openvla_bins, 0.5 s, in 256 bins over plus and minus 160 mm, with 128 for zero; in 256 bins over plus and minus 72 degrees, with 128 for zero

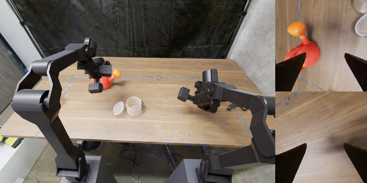R 281 59 690, -6 24 97, 92 39 -4, 85. L -190 -54 705, 15 39 91, 5 92 -40, 86. Camera 612, 0 -69 -72

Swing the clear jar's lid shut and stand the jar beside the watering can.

26 136 111 157 92 81 255 155 174 105 108 134 118 255
